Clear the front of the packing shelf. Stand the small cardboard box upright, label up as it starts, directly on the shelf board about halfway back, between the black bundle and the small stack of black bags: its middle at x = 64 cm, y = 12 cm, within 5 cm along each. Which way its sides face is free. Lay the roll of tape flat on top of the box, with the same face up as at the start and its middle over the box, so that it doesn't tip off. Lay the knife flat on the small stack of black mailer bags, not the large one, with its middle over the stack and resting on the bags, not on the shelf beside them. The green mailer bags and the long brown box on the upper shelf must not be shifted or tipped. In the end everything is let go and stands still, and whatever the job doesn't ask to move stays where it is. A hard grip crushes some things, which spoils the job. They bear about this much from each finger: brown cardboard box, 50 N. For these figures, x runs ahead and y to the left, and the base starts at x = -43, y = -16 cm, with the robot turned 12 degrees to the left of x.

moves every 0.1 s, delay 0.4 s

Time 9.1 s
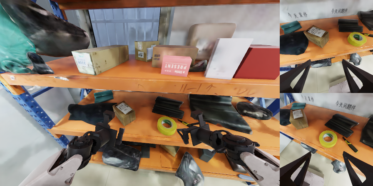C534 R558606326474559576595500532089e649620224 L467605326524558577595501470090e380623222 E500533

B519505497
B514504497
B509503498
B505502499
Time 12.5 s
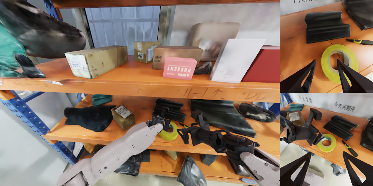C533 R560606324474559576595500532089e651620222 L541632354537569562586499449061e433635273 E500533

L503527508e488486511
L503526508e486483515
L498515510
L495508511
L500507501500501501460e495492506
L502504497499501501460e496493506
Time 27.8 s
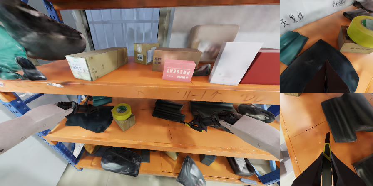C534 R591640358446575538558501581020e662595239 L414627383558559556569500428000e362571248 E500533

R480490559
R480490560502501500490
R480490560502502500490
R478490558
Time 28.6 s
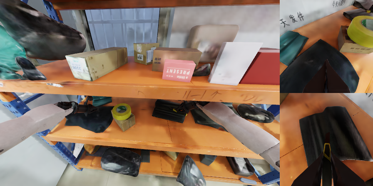C534 R578639398448575540561501579020e638606272 L414627383558559556569500428000e362571248 E500533

R491502519
R498510508
R501517501
R502523499
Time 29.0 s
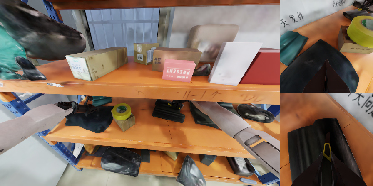C534 R571637415447574541562501579020e626604286 L414627383558559556569500428000e362571248 E500533

R502515500
R498506500
R498502500
R498502499
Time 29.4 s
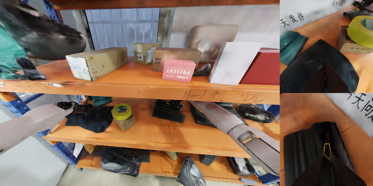C534 R571641417447574542562500579020e622604288 L414627383558559556569500428000e362571248 E500533

R499502499
R499502500
hold
hold
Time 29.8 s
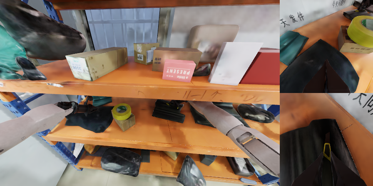C534 R571643417447574541562500579020e622605288 L414627383558559556569500428000e362571248 E500533

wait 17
R500498500500501500527
R500499500500501500527
R499498500500500500522
R499497499
R499497500
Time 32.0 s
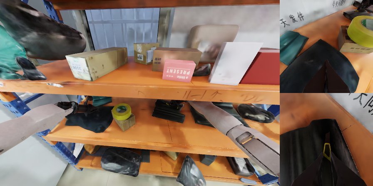C534 R571643417447574541562500579023e622605288 L414627383558559556569500428000e362571248 E500533

R500498500
R499497500
R501488499
R503478497
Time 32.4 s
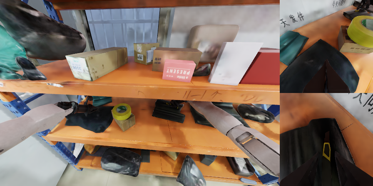C534 R571643417447574542562500578044e622605288 L414627383558559556569500428000e362571248 E500533

R504475496
R510473498
R496482491501502501500
R479492482501503501500
R461502469502503502492
R451512460500503502492
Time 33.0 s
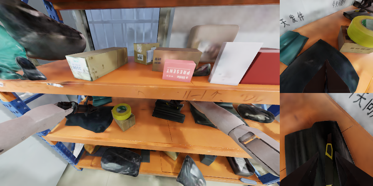C534 R571637415447575541562500579044e624605287 L414627383558559556569500428000e362571248 E500533

R447512457500504503490 L507500504500505500500
R445508458501503503495 L513502508500509500500
R445505459502503503492e487530478 L521504514501514500500
R446505459502503503495e493521481 L528503517501517499500
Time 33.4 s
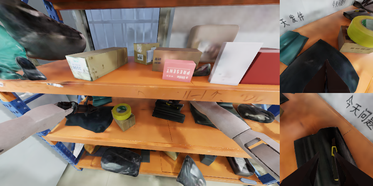C534 R561632407449572548567498574036e625610281 L414627383558559556569500428000e363571250 E500533

R449504460501503503492 L529503519501517500500
R451502462501504503494 L529503519501518500500
R452500463502504502491 L528502519501518500500
R450498462503503503495e487514491 L527503520501517500500
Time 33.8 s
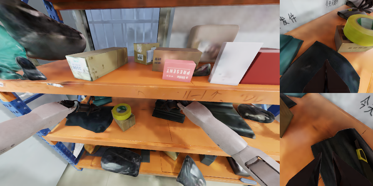C534 R543634394450569553572499570028e622621273 L418629385566559546558499418000e366573255 E500533

R448500461502503503492 L528503519500517500500
R448502461501503503494 L529504519500517500500
R445502460501503504494e469524488 L528503519501517500500
R465500474501501503500 L520501513501511500500
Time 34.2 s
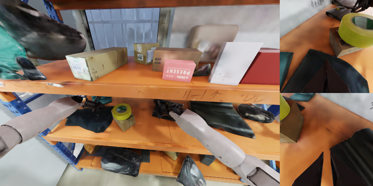C534 R522634378453565559577498563016e618628268 L429632392577558526533499405000e377576273 E500533

R468498476501501502500 L521502513501511500500e536508528
R466500476502505502493e478512494 L520505510501515500500e545509531
R449499467503505504493e470514495 L523511513501516500500e558509537
R449513477500500504500 L530521500500511501500e535510520
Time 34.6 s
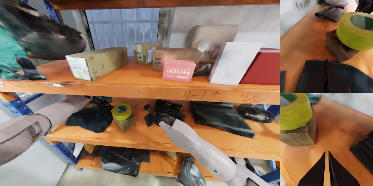C534 R505636364453563562580500560008e610635264 L437634398581558510513499401000e389579286 E500533

R467520503 L531525491500506501500e512511503
R490514514e496493512 L517517490
R502503510e505491510 L499509494
R504494505 L493501499
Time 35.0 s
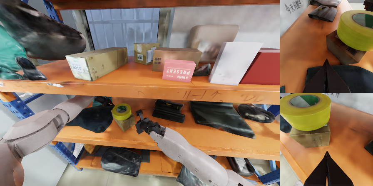C534 R487638352454559566582502557000e601639263 L445637401581559497496500400000e402582296 E500533

R503496503 L496497501
R501499501 L499497501
L500498501
L500498501
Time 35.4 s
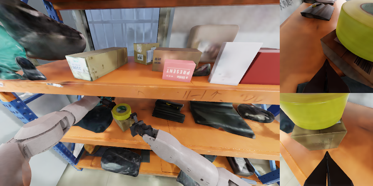C534 R484642356455560566583502556000e597640264 L450642398581559494493499400000e405585296 E500533

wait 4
R497499503 L503499496
R494499507 L506498493
R492499508e501489516 L506499490
R491497508e502486520 L503501490
R494493510 L502502491
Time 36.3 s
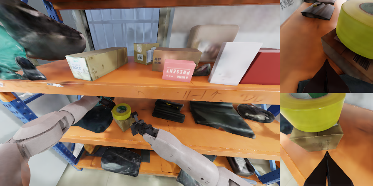C534 R485642357455559567583501555000e598639266 L450642399581559495494500400000e404584296 E500533

R500494513 L503502492
R499498507 L504504492499501500500
R497496504e505489512 L505504492
R496491503501500501500e506487514 L507501490497503499500
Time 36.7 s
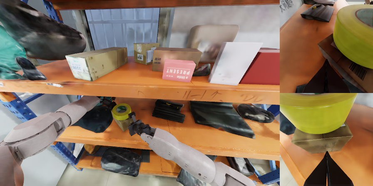C534 R481643358454560566583502556000e597637269 L452640396581559495493501400000e401584294 E500533

R496486505 L509498488497504499500
R499484508 L511496488497503499500
R501483510 L514494489497503499500
R507483517503501502500e509485514 L518494495497502498500
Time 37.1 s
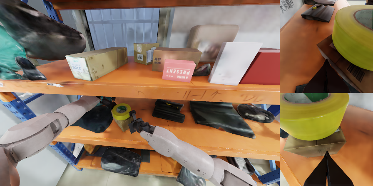C534 R482642360456559567584501554000e598635272 L452640396581559497495502400000e399583292 E500533

R512483523503501503500e514480516 L522495499498500498500
R519482532504501502500 L528495505498497498500
R524483539504502501500 L530495507498496497500
R522484539503502502500 L531494508498496497500
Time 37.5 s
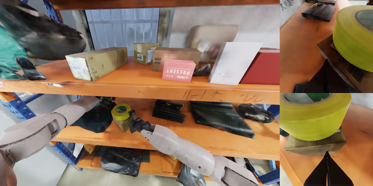C534 R482642360455561565583501556000e600632275 L452640395580560498497500400000e398583292 E500533

R520484537503501502500 L531494507498495497500
R519485537503501502500e512477516 L531494507498495496500
R517484537503501502500e511476517 L532493506499496496500
R516484538503500502500 L532493506498495496500
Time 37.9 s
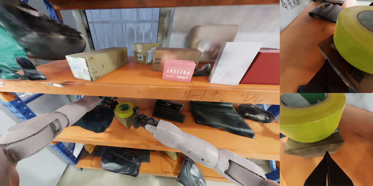C534 R490641371454561565582502557000e606625280 L457640402579561508510500401000e399583293 E500533

R515485537503500502500 L533493505498495496500
R506486523503500502500 L529493499498500495500
R502487519502500502500 L528493497499501495500
R497487516501498503500 L527493499499500496500
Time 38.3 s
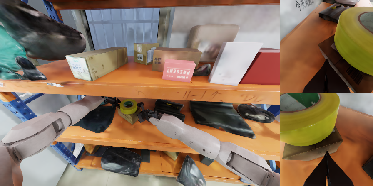C534 R498641383454561565583502556000e610619284 L461639410576561521526501403000e401584294 E500533

R497487517501498503500 L527493500499499496500
R496487514502499503500 L527493496498501496500
R494488510502499503500e499489509 L527493496498502496500
R491488508502498503500e499488509 L526492495499503495500
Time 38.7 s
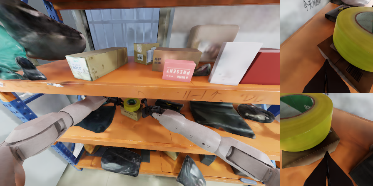C534 R503640392455561565583502556000e611615287 L463639414575561528534501406000e402584294 E500533

R492486509502498503500 L527493495499503495500
R492488508501498503500 L527492495499503495500
R491488507501498503500 L527493494499503496500
R491489506501498503500 L526493494499503496500
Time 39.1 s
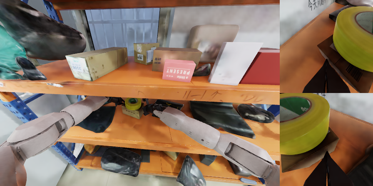C534 R506640397456560566583501555000e611613289 L464639416573561531539501408000e402585295 E500533

R490489505502498503500 L526492494499503495500
R488489502502498503500 L525493493498504495500
R487489500501498503500 L524493492499504495500
R486489499501498503500 L524492492499505496500
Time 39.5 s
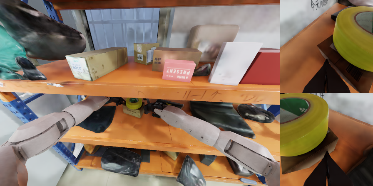C534 R508640400455560566583501555000e612611290 L466639417572561534541501409000e403585295 E500533

R486489499501498503500 L523493491499505496500
R485489498501498503500 L523493491499505496500
R485489498501498503500 L523493491499505496500
R485489498501498503500e497495505 L523493491499505496500
